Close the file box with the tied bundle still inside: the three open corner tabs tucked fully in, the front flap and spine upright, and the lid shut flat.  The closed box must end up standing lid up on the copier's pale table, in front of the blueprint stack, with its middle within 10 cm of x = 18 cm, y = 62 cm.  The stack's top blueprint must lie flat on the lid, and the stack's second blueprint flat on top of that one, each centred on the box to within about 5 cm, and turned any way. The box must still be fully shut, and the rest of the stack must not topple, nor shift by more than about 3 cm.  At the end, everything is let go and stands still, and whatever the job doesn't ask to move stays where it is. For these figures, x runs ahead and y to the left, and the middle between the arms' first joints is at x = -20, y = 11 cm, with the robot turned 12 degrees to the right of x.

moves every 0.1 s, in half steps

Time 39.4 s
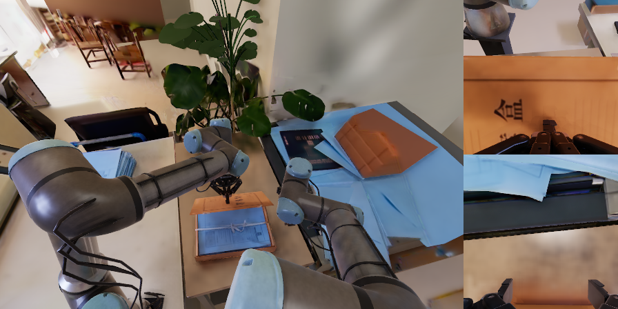C548 R550709353500600499513499401087 L491691358507583445401500488000

L507522456510500501500
L505522456510500501500
L505524454510500501500
L505522458508500501500
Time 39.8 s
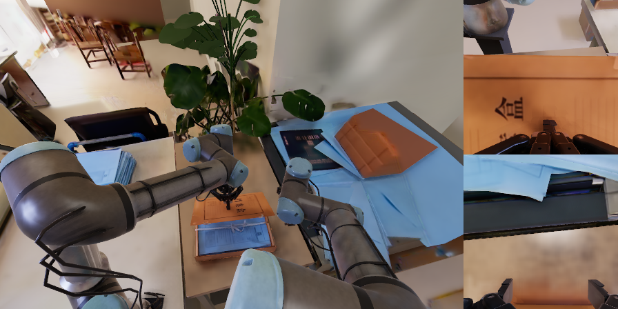C548 R550709353500600499513499401087 L492694353506586449401500488000

L505524460510500501500
L505526462510502501500
L505530462510502501500
L505532464512502501500
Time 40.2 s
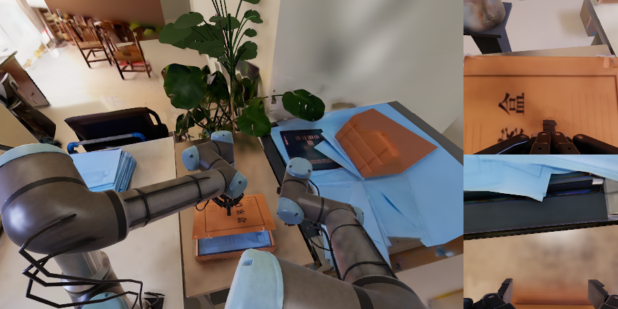C548 R550709353500600499513499401087 L492697348506587452401500488000

L505532464512500501500
L505532464512500501500
L505532462512500501500
L505530464510500501500
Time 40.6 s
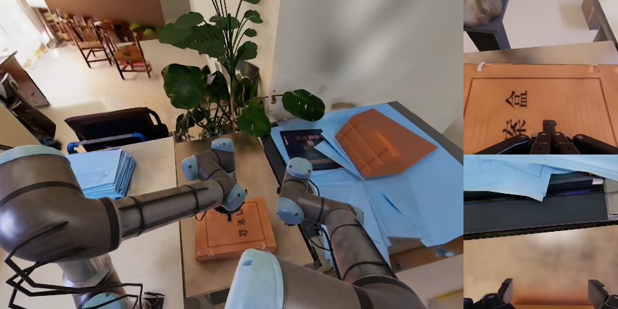C548 R550709353500600499513499401087 L493701344505590457401500488000

L498508474508500501518
L491486481506500500518
L467450488518500503540
L443420490530500504540
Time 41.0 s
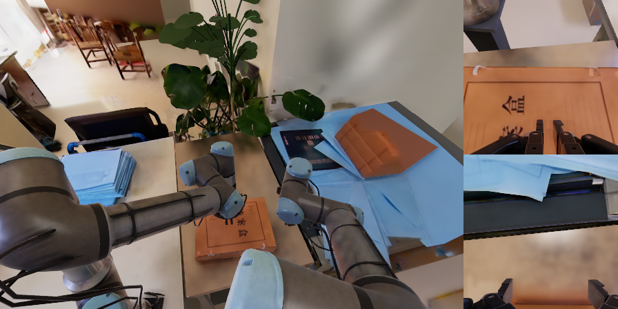C548 R550709353500600499513499401087 L492701341505591459401500488015

L446430492528500504528
L458446493522500502525
L474470494514500501510
L488484495508500501500
